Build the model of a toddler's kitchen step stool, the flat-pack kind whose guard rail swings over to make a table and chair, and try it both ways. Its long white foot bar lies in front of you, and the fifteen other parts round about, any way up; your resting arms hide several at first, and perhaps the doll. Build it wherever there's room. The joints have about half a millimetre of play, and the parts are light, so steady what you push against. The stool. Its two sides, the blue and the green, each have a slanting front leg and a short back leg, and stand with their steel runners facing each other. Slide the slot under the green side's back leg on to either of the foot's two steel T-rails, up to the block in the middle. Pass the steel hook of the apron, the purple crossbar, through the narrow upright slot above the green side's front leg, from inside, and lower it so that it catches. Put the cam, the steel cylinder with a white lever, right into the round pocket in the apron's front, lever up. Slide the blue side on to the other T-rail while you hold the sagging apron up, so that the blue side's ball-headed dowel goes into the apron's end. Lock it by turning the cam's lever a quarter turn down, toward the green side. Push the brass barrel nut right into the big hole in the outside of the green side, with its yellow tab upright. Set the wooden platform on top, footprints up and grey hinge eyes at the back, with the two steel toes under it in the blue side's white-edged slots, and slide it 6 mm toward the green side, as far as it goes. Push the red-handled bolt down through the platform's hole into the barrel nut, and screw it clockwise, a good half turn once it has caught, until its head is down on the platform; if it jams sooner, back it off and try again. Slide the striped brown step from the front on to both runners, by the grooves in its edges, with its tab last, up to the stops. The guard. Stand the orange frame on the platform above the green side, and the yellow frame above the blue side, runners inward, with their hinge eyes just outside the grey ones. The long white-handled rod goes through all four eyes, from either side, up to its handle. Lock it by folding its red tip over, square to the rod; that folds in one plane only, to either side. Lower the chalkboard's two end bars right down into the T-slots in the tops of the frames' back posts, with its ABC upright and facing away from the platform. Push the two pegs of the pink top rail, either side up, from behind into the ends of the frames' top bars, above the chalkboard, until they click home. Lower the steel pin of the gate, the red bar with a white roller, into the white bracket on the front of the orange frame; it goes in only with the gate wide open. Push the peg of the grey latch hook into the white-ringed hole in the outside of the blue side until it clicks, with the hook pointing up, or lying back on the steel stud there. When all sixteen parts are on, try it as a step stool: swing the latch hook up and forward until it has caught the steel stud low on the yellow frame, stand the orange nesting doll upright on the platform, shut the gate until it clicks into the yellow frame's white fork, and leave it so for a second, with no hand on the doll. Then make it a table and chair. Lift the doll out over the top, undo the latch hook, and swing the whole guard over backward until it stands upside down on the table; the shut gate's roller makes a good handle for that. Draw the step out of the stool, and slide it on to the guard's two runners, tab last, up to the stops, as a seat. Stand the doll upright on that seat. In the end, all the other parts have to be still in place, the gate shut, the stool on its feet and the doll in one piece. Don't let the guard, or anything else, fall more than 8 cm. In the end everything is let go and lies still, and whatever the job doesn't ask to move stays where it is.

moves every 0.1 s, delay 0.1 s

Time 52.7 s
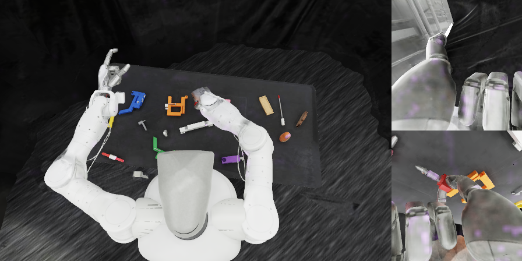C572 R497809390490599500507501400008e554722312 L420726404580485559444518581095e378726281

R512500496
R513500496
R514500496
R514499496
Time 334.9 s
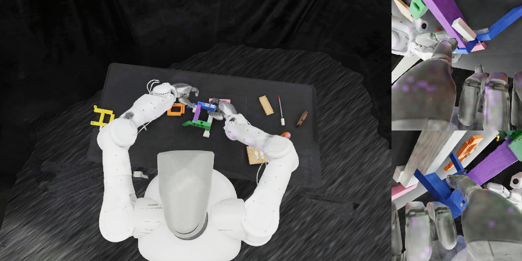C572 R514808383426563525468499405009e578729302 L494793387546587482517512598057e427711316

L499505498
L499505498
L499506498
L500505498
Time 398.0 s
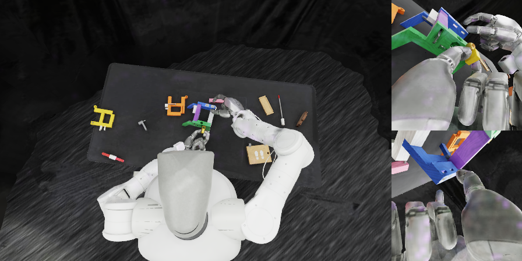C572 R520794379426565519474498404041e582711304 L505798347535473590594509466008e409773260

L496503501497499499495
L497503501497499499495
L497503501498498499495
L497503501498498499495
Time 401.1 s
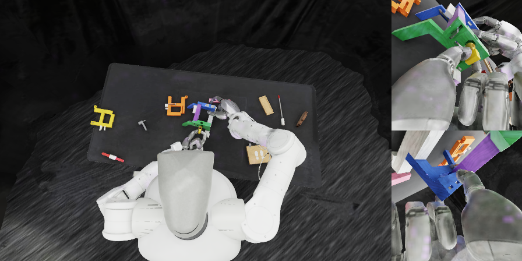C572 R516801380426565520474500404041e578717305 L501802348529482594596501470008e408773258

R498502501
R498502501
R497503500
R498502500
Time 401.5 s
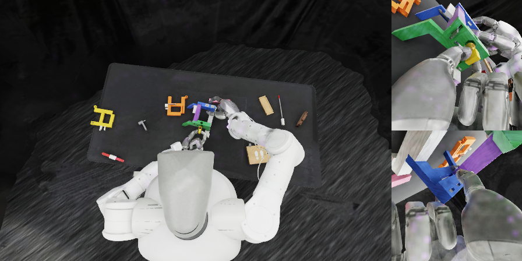C572 R515802380426565520474500404041e577718306 L501802348529482594596501470008e408773258

R498501501500500500490
R497500502500500500490
R497499501500500500488
R497499501500500500494e502503498
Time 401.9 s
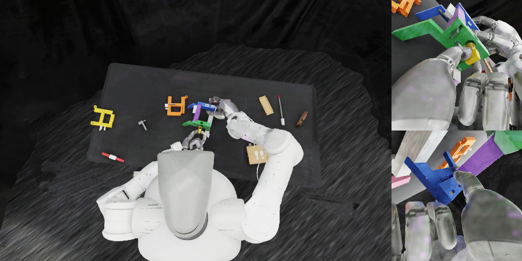C572 R514802381426565520474500403031e576719306 L501802348529482594596501470008e408773258

R498499502500500500495e502503498
hold
R500500501500500500477
R500500500500500500478
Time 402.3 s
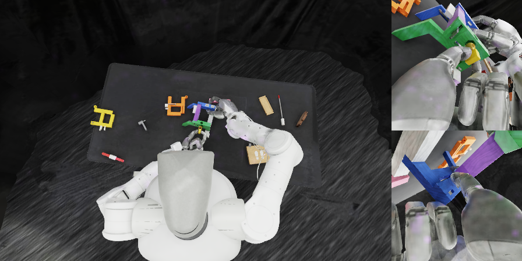C572 R514802381426565520474500403021e577719306 L501802348529482594596501470008e408773258

R499500500500500500485
R500500500500500500485
R500500500500500500485
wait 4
L500500501499502498495
L500500502499505497495
L500500503500505497495
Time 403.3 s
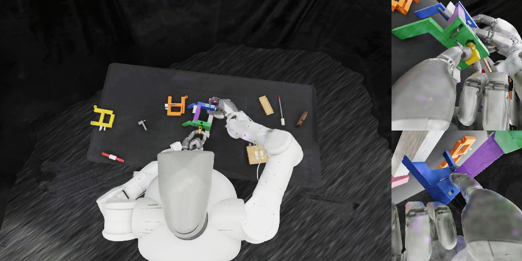C572 R514802381426565520474500403018e577719306 L501802348531482593595499468008e408773259

L500500502500505498495
L501500501500503499495
hold
hold
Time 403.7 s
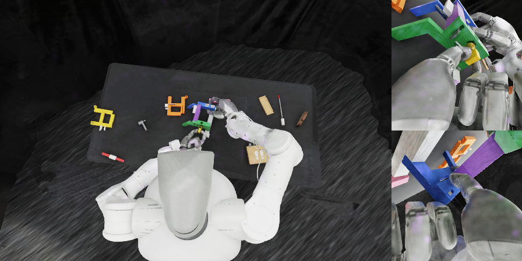C572 R514802381426565520474500403018e577719306 L501802349536481591593497463008e408772261

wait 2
L500499500500501499495
hold
L500500501499501499495
L501499502499502498495
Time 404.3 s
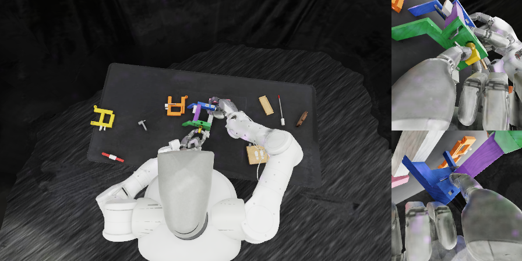C572 R514802381426565520474500403018e577719306 L502802349536481591592496462008e408772261

L501499502
L501500503
L501500503
L501499503
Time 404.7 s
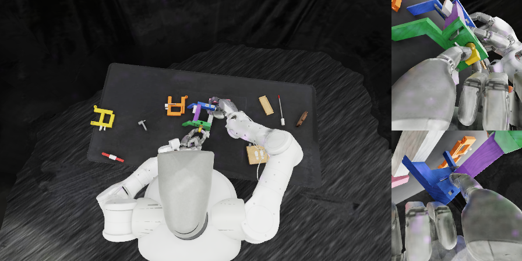C572 R514802381426565520474500403018e577719306 L502802350537481591592495461008e408772262

L501499503
L500500502
hold
hold
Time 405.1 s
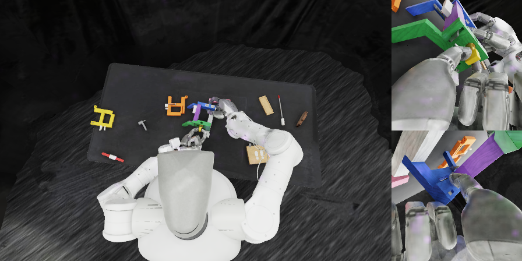C572 R514802381426565520474500403018e577719306 L502802351537481591592495461008e409772263

hold
hold
L501499502
L501499503
L501500503
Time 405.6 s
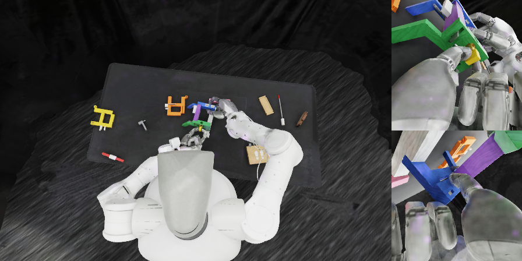C572 R514802381426565520474500403018e577719306 L502802351538481591592494461008e409772263

L500500504499499500495
L501499504
L501499504
L501500504
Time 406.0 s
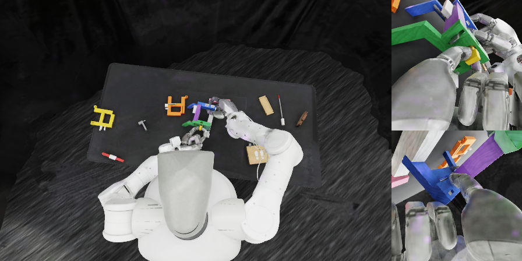C572 R514802381426565520474500403018e577719306 L503802353537482591592494461008e410772264

L500500504499500500495
L501499503
L501499504
L500500503
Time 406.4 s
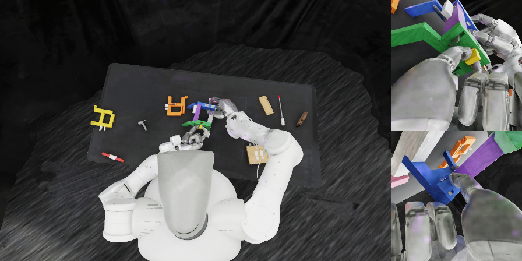C572 R514802381426565520474500403018e577719306 L503802354537483591592494462008e410772264

hold
hold
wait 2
L500499501499500500514
L500499501499500500509
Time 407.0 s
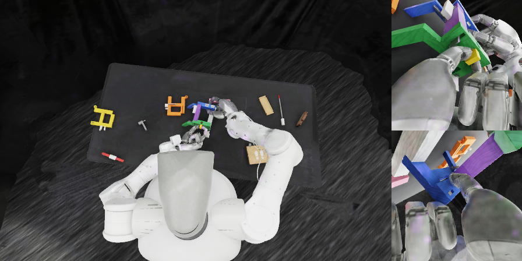C572 R514802381426565520474500403018e577719306 L503802355537483591592493461008e411772265

hold
hold
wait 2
L499500500500499500506
L498499498500499500506
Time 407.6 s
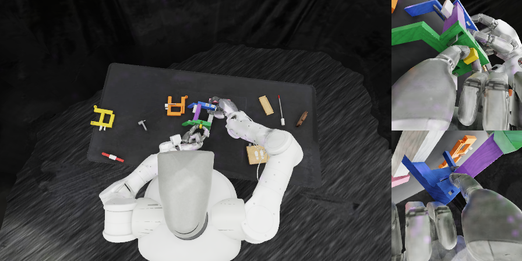C572 R514802381427565520473500404018e577719306 L503801354537483591592493461013e411772265

L498499499
hold
hold
hold
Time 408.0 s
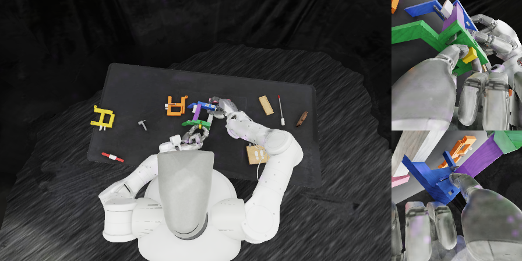C572 R514802381427565520474500404018e577719306 L503801354537483591592493462017e410772264

R500500500500500500514
R500500500500500500510
R500500500500500500508
hold
hold
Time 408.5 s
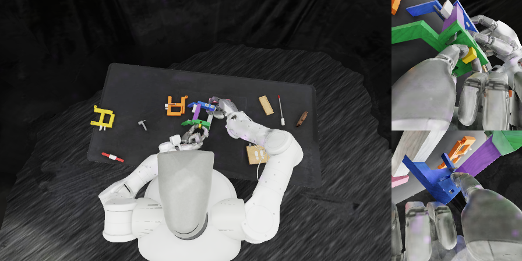C572 R514802381426565520474500403023e577719306 L503801354536483592592493462017e410772264

hold
R502500500500501500518
R503500499500501500518
R504501499500500500510
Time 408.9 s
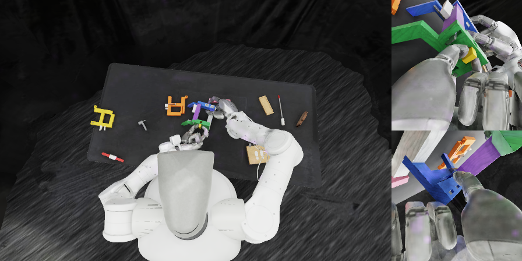C572 R514802381426565520474500404034e577719306 L503801354536483592592493462017e410772264

R503501499
R502500499
hold
hold
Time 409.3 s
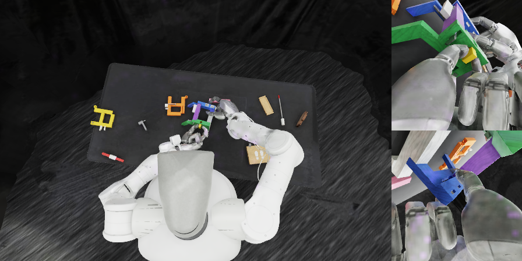C572 R515803380426565520474500404039e577719305 L503801354536483592592493462017e410772264

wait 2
R502497500 L500500496
R504494499 L499499493
R506490499 L498499491
R507489499 L498499489
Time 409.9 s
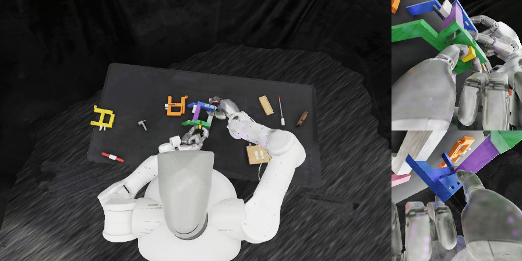C572 R516801380426565520474500403039e579718305 L503801352537483592592493462017e409772263

R508488498 L498499489
R506492498 L499500492
R507493498499500499500 L499500495
R508492496498499499500 L499500497
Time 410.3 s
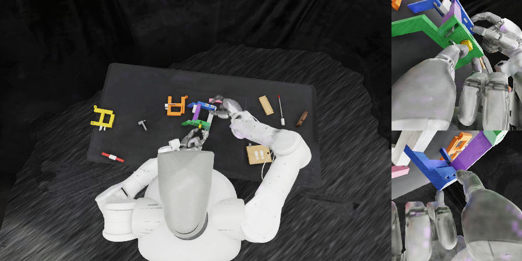C572 R519796379426565520474500403039e582714304 L502800349537483592592493462017e407772261

R509490496498498499500 L499500497
R509490495497498499500 L500500497
R509491495497498499500 L500500497
R510493494497498498500
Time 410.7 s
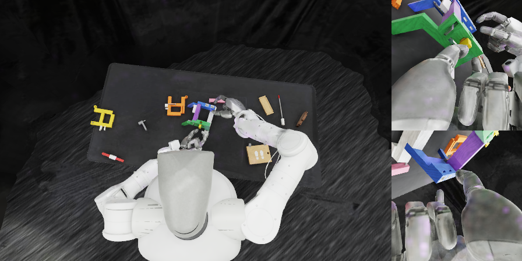C572 R522792377427566515477496403039e585709302 L502800347536483592592493462017e407772260

R511494493496497498500
R511495493496497498500
R511495493496497498500
R511495493496497498500
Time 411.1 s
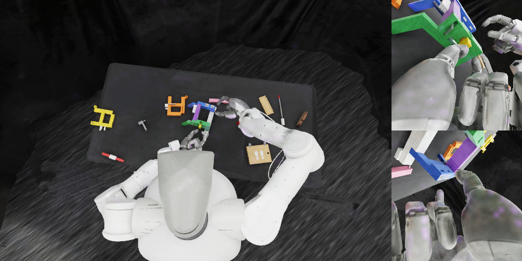C572 R526790374428569508481491402039e588704300 L502800347536483592592493462017e406772260

R511495493496497497500
R507497496498498498500
R507498496497498499500
R510498492496497498500
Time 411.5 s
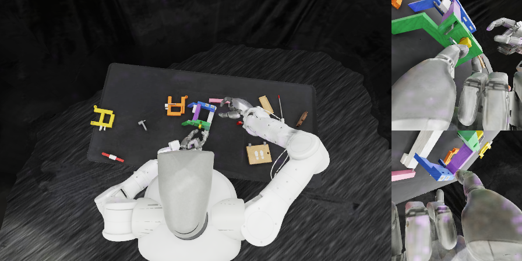C572 R530788371430571501485487402039e590701298 L502800347536483592592493462017e406772260

R512498492496496498500
R511498492495496498500
R511498492496497497500
R511498493496497498500
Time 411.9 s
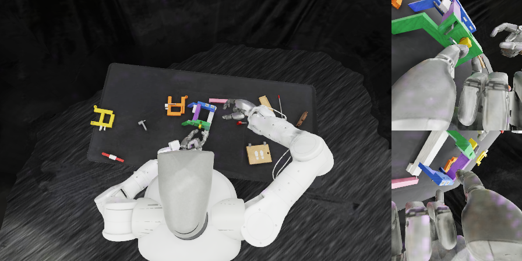C572 R534787368432573493490481402039e592698296 L502800347536483592592493462017e406772260

R511500492495497498500
R511500492496496497500 Le497498504
R511500492496496498500 Le497498504
R512500492496497498500
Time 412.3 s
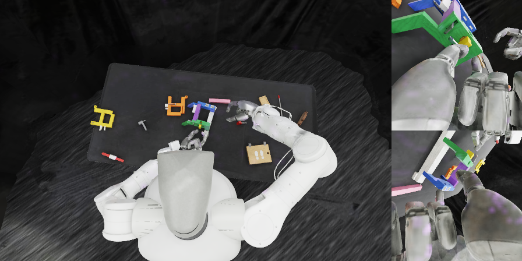C572 R539787364435575484494475403039e593696295 L502800347536483592592493462017e406771260

R512501492495497497500
R511501493495497498500
R510501493496496498500
R511502492496496498500
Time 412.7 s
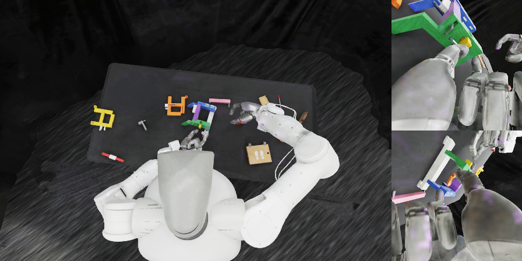C572 R544788360439575475499467405039e594695294 L502800347537483592592493462017e406771260

R511503492496497498500
R511504492496497498500
R511503492496496497500
R511503492495496497500e505504497
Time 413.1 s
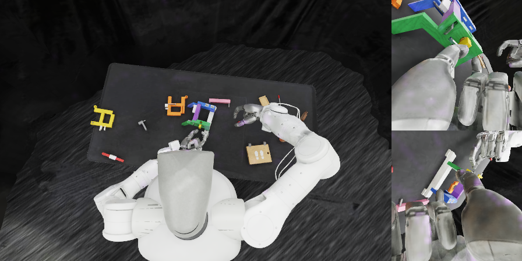C572 R548789357443575468502462407039e594695293 L502800347536483592592493462017e406771261

R506501496497498499500e506506496
R507503496498499499496
R509505494497497498500
R511506492496497498500
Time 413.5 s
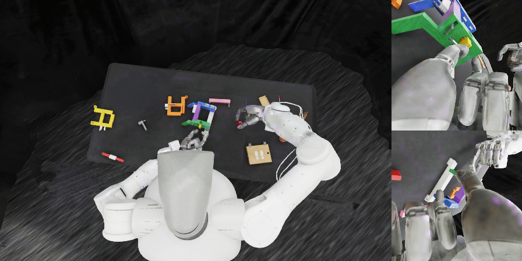C572 R552790354446575462505458409039e595696293 L502800347536483592592493462017e406771261

R510506492495497498500
R510506492495497498500
R510505492496496498500e503506498
R508504494497497498500e505506497
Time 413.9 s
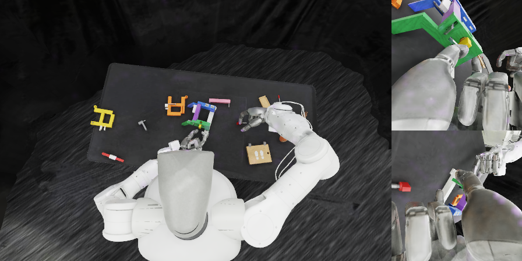C572 R556792351450574455508452413038e594697293 L502800347536483592592493462017e406771261

R507505495497498498500
R509506494496497498500
R510507492496497498500
R509508492496497498500
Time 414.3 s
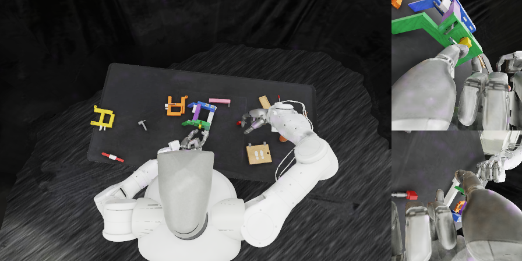C572 R560795348454573449510447416038e595699293 L502800347536483592592493462017e406771261

R509508493496497498500
R509507493496497498500e503510498
R509507493496497498500e505511497
R509508494497498499500
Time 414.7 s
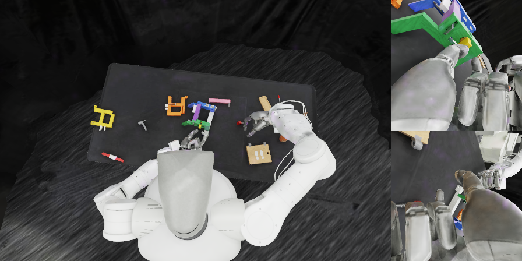C572 R564798345459571442512442420038e595701294 L502800347536483592592493462017e406771261

R507507495498498499500
R506507495497498498500
R505506496497498499500
R504506496498498499500
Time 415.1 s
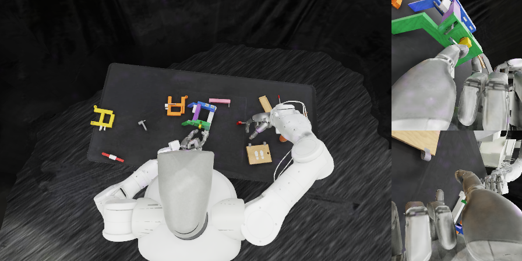C572 R567801343462569438514438422038e594704294 L502800347536483592592493462017e406771261

R504505496e504508497
R504505496498499499500e505509496
R505505497
R503503498499499500500
